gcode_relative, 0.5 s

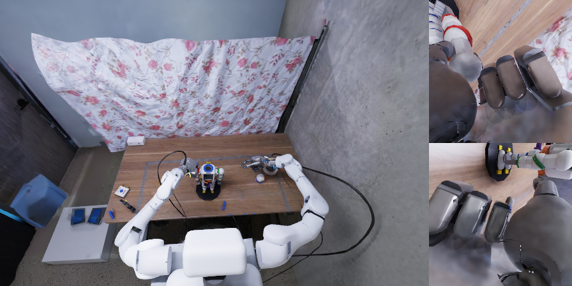R 564 -234 215, -36 89 -28, -66 -3 75, 42, tips -48 -129 238, -48 -183 242, -20 -140 138, -1 -142 133, 16 -149 128. L 531 95 222, 8 5 -100, 100 -3 8, 27, tips -84 144 212, -85 186 218, -43 152 124, -25 150 119, -8 162 111. Camera -118 13 1284, 65 -4 -76, -6 -100 1

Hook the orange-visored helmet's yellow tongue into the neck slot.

T1 G91 G1 X0.0 Y0.0 Z0.0 A0.0 B0.0 C0.0 S44.9
T2 G91 G1 X-0.3 Y4.8 Z1.9 A0.3 B0.0 C0.3 S47.1
T2 M100 (thumb) -4.3 -7.9 1.2
T2 M100 (index) -3.4 7.0 0.9
